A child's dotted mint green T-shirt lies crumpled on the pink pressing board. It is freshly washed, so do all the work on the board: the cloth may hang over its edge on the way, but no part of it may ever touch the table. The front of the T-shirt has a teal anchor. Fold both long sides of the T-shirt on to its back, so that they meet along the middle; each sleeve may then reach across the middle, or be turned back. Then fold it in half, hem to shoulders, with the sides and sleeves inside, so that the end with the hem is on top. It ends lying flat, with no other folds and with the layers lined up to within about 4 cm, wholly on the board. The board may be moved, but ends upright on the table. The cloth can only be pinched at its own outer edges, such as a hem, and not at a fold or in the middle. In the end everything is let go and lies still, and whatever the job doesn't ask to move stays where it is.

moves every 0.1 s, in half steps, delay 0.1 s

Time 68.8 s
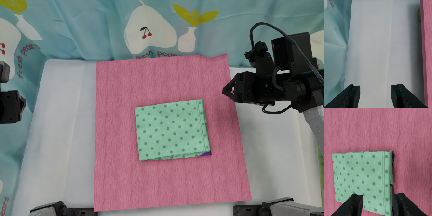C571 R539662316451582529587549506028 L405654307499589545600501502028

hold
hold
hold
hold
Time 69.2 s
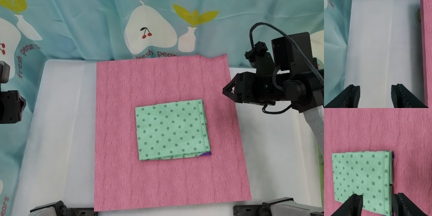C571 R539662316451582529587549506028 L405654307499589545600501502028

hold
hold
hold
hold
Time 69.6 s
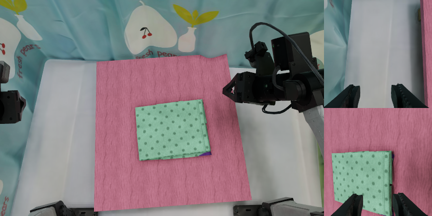C571 R539662316451582529587549506028 L405654307499589545600501502028

hold
hold
hold
hold
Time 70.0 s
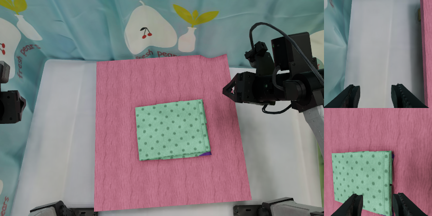C571 R539662316451582529587549506028 L405654307499589545600501502028

done
